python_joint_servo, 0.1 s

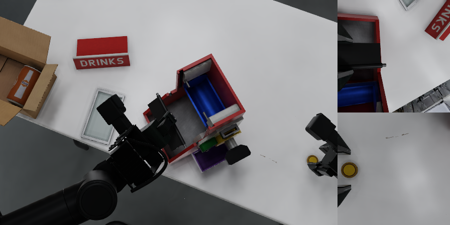R joints -65 -32 94 -60 -27 30 42, 512 -220 53, 5 21 -98, 97 -24 0, 48. L joints 3 32 -33 -114 92 -16 56, 411 173 138, 67 -2 -75, 64 -49 59, 42. Camera 217 66 1075, 23 11 -97, 42 -91 0
right.servo_j([-1.126, -0.567, 1.637, -1.054, -0.467, 0.516, 0.740])
right.gripper.move(0.048)
left.servo_j([0.053, 0.557, -0.583, -1.992, 1.604, -0.280, 0.972])
left.gripper.move(0.042)

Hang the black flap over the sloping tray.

right.gripper.move(0.047)
left.servo_j([0.048, 0.538, -0.590, -1.977, 1.596, -0.287, 0.956])
left.gripper.move(0.032)
